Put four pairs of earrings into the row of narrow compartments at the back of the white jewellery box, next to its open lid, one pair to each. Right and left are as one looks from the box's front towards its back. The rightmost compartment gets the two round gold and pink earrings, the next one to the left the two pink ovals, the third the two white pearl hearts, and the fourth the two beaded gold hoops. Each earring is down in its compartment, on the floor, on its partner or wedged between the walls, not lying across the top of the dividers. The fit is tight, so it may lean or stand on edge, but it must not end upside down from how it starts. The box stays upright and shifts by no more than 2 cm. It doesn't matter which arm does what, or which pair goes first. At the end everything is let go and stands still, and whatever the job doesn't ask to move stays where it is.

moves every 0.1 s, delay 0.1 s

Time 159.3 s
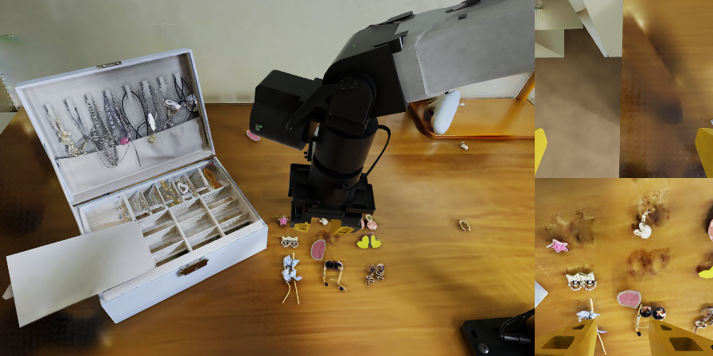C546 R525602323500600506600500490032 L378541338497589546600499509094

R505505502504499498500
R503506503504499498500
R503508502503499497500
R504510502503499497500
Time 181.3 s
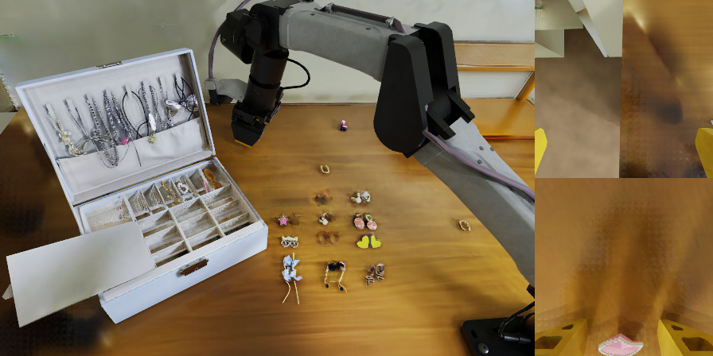C546 R498614388482598507535500594044 L378541338497589546600499509094

R501502499
R501502499500499499460
R501502499500499499460
R501502498499499499477
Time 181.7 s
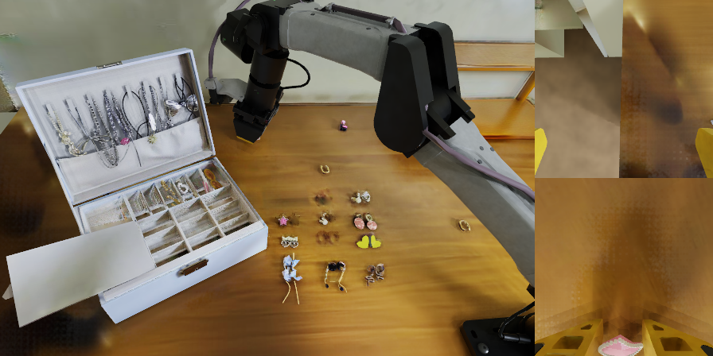C546 R498614389482598507535500594024 L378541338497589546600499509094

R500502498499499500477
R500501498500499500477
R500502498
R501502498
R501502498
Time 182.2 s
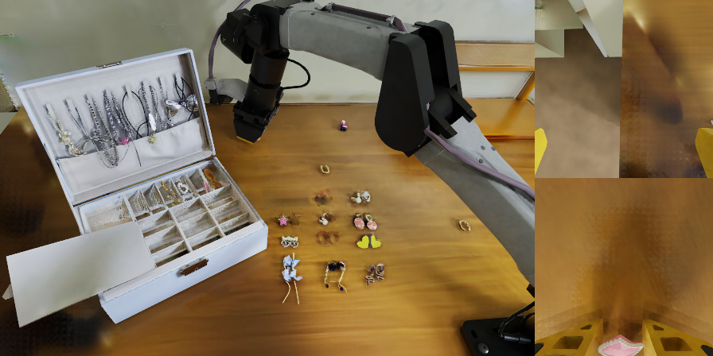C546 R498614389482598507535500594024 L378541338497589546600499509094

R501502498
R501502498
R501502498
R501502498
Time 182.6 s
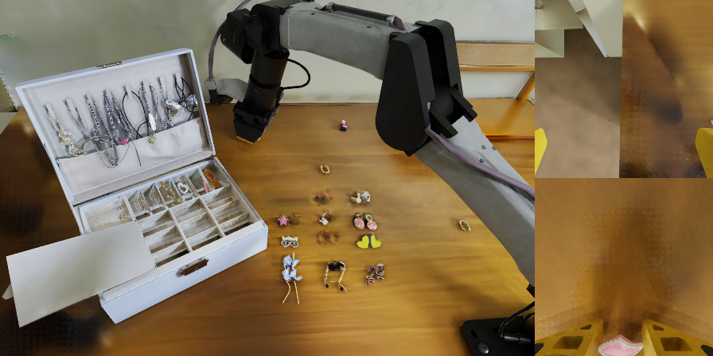C546 R498614389481598507535500594024 L378541338497589546600499509094

R501502498
R502481494500500505490
R504461491501500512490
R502448484502499518490
R497435481504498524490
R489428478505495528490
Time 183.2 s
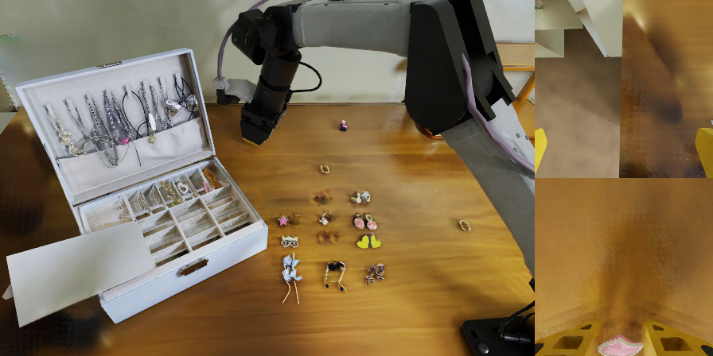C546 R501612386474596507535502594024 L378541338497589546600499509094

R484428473505493530490
R482438469505491529490
R482447465504489527490
R481454462504488526490
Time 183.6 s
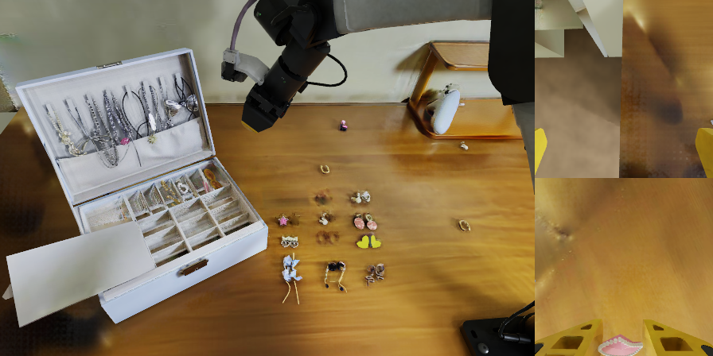C546 R498598379450585512530504595024 L378541338497589546600499509094

R479456460504486526490
R477458457504484526490
R474460453504482525490
R472464449504481524490
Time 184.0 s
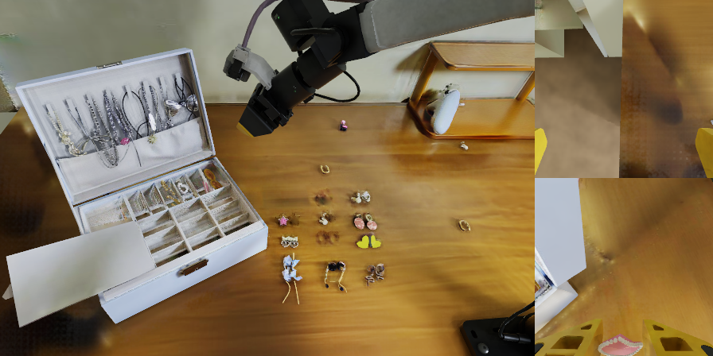C546 R494593371430571510519505598024 L378541338497589546600499509094

R472468448504480523490
R472473450503480520490
R475476455502482516490
R478477462502485513490
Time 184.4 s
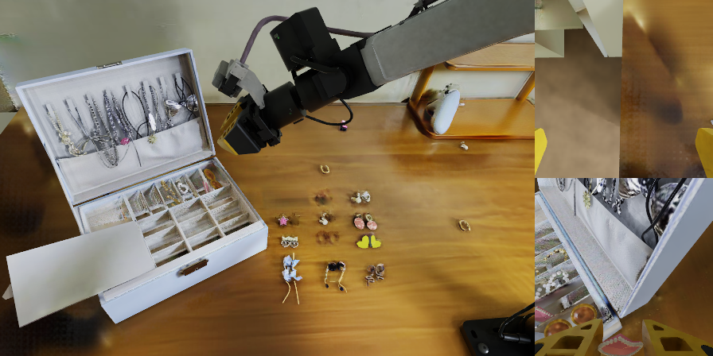C546 R486592359417556500502503600024 L378541338497589546600499509094

R484478471502489510490
R486484477501491507490
R487487481501492506490
R486490483501493505490
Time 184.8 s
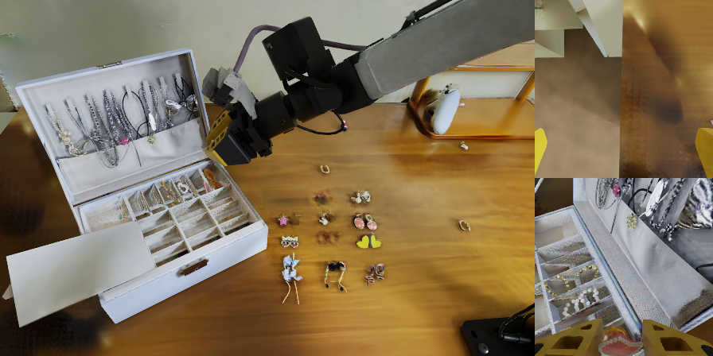C546 R482591352414550493494502600024 L378541338497589546600499509094

R487494484500493504490
R490495487500495503490
R491495489501495503490
R492494490501496504490
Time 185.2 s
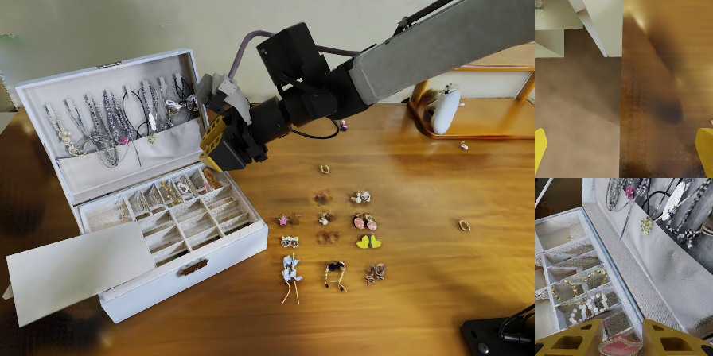C546 R480592350414550491491502600024 L378541338497589546600499509094

R492497490501496504490
R493500489500496503490
R494500489499496502490
R495497489499496502490
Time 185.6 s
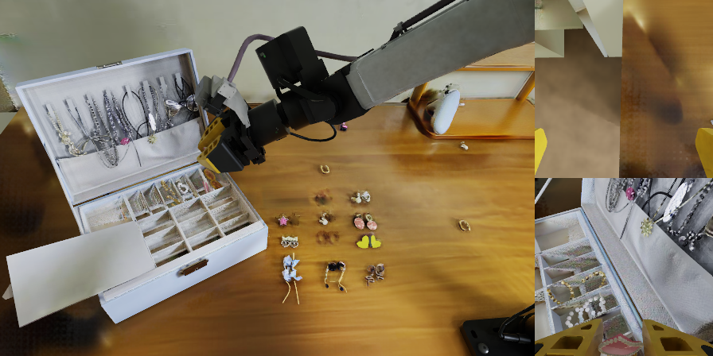C546 R479593350413549491491501600024 L378541338497589546600499509094

R495493490500496503490
R494492490500496503490
R494492490500497503490
R494492490500496503490
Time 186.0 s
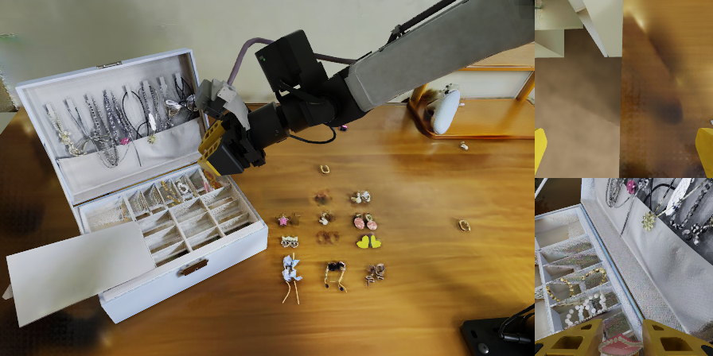C546 R479594350413549491490501600024 L378541338497589546600499509094

R496493491499497502490
R498494495
R499495498
R499495499
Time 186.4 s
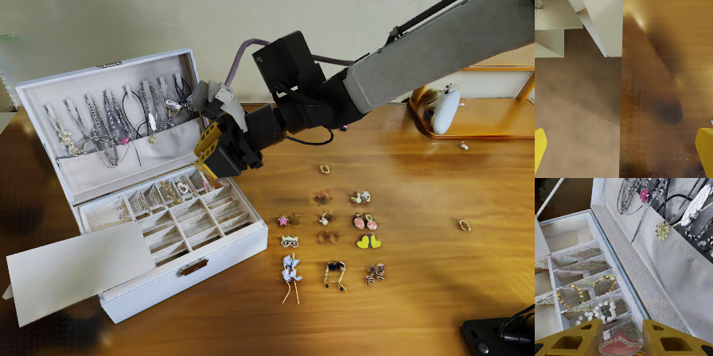C546 R478593348413547488487501599024 L378541338497589546600499509094

R499495500
R499496500
R500496501
R500496501
R500496501
R500496501
R500496501
R500496501
R500496501
R500496501
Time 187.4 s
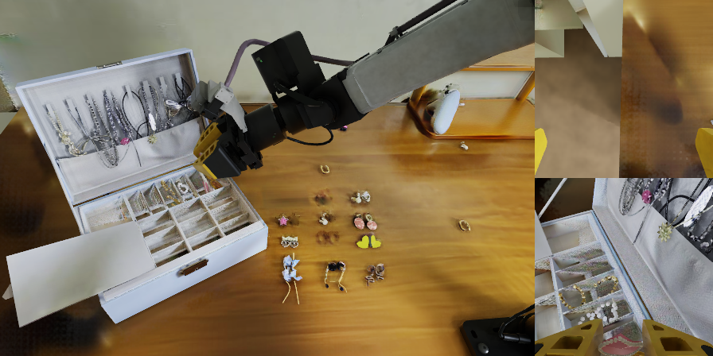C546 R478593348413547488487502599024 L378541338497589546600499509094

R500496501
R500497501
R500498501
hold
hold
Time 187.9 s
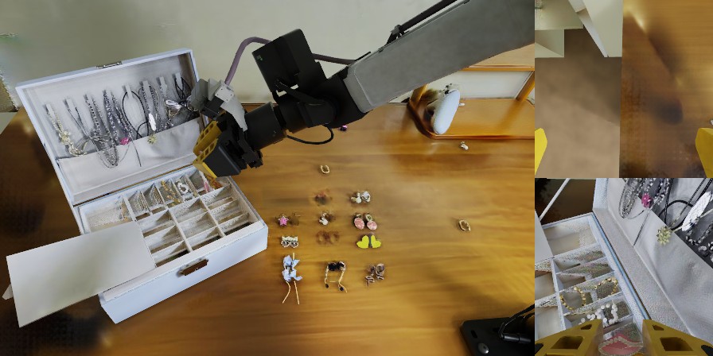C546 R478592348413547488487502599024 L378541338497589546600499509094

hold
R496502499
R493504497
R491505497
R493509498
R495513501
R497515503
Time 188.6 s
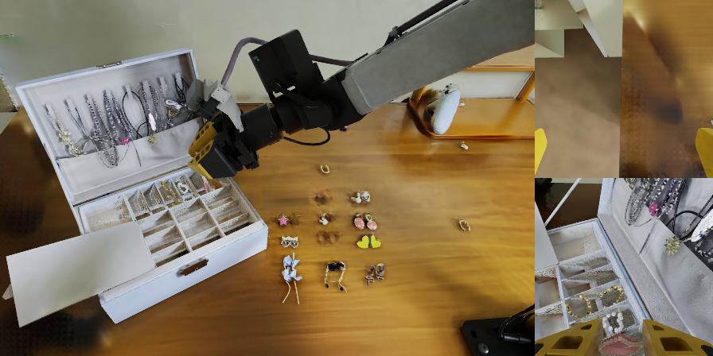C546 R476591346412545487486501599024 L378541338497589546600499509094

R498520502
R499524502499501497490
R500525501499501496490
R500527500498501496490
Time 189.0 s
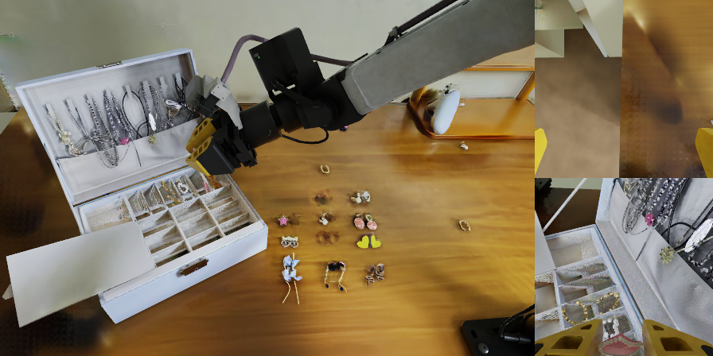C546 R476590347411544488486499599024 L378541338497589546600499509094

R501526500498501496490
R501527500498501495490
R502527500498501495490
R501527500498501495490
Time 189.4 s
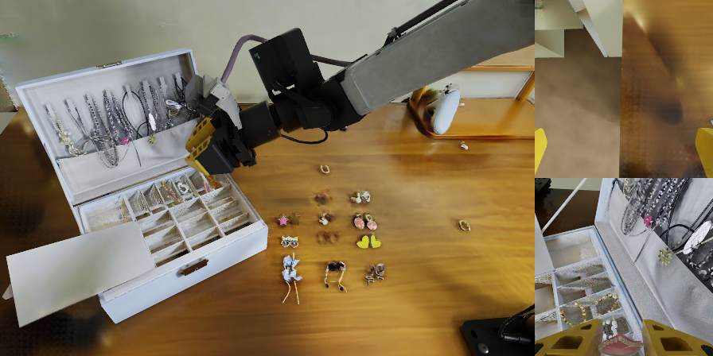C546 R475590347411543488486499599024 L378541338497589546600499509094

R501522499498501496490
R501513499
R500505499
hold
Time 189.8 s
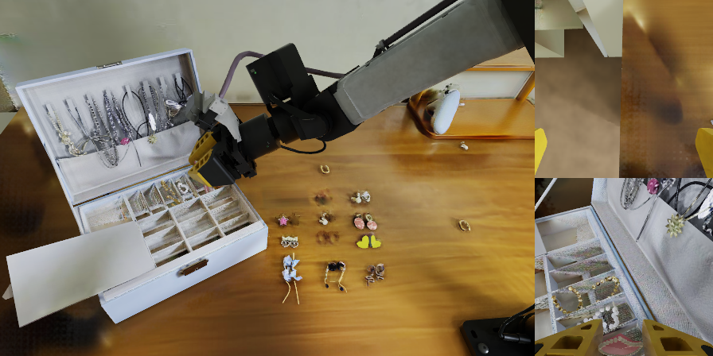C546 R476596347412547488487501599024 L378541338497589546600499509094

hold
hold
R501501500500500500514
R501501500500500500507
R500500500500500500505
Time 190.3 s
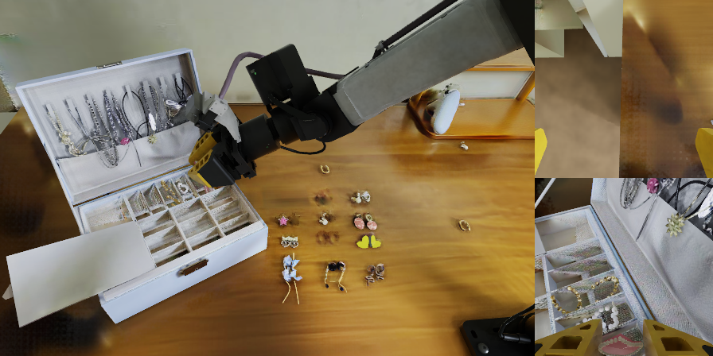C546 R476597347412547488487501599029 L378541338497589546600499509094

hold
hold
hold
hold
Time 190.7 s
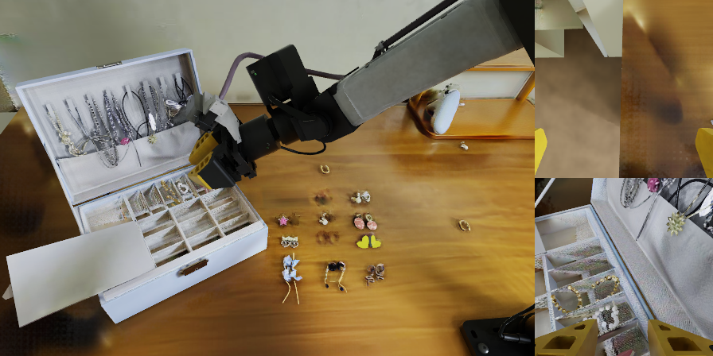C546 R476597347412547488487501599031 L378541338497589546600499509094

R500492500
R500484500
R511469499500500500505
R521453498501500501505
R529437496503500503527
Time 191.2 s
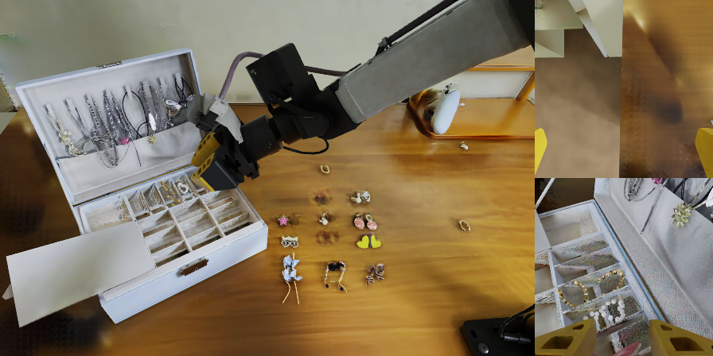C546 R478596345414550487487505599034 L378541338497589546600499509094

R533427493505499506525
R524443497505499506512
R513464499504499506500
R507485500502498503500
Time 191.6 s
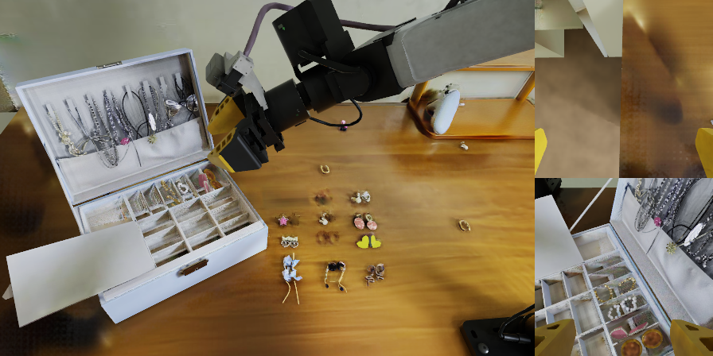C546 R485580343413549488488502599060 L378541338497589546600499509094

R506491500
R506489501
R505489501
R504488501501499503500
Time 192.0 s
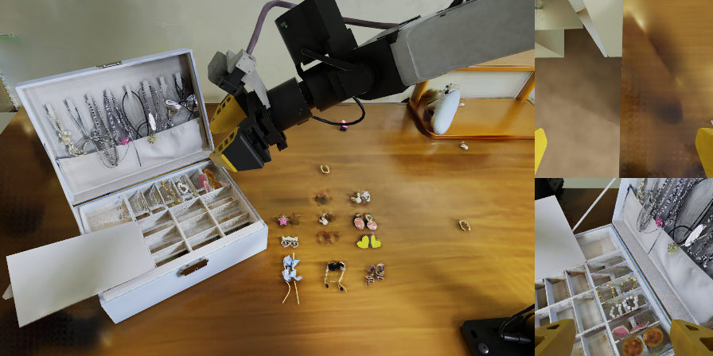C546 R486580343414549488487503599060 L378541338497589546600499509094

R502489500
R502491499
R501496499
hold
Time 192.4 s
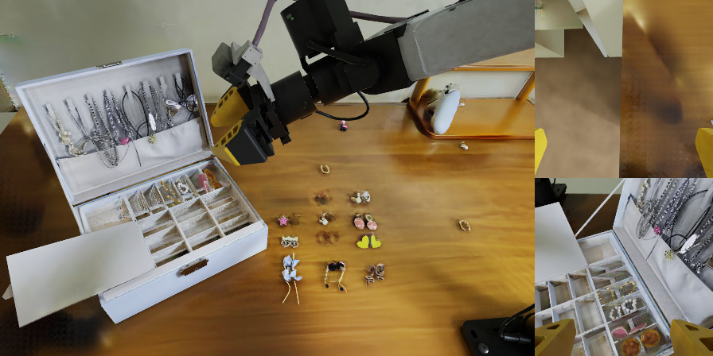C546 R486577343412547487486501599060 L378541338497589546600499509094

hold
hold
hold
hold
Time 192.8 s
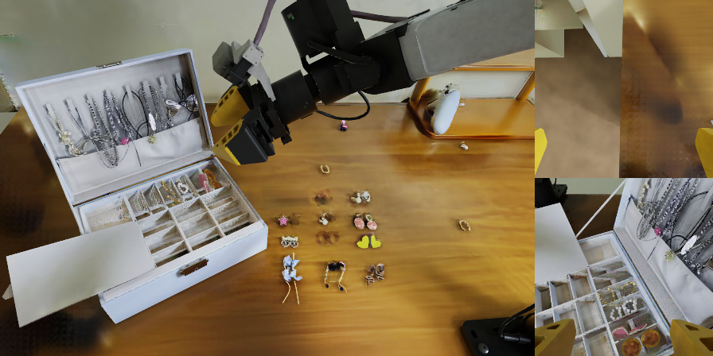C546 R487577343412547487486501599060 L378541338497589546600499509094

hold
hold
hold
hold
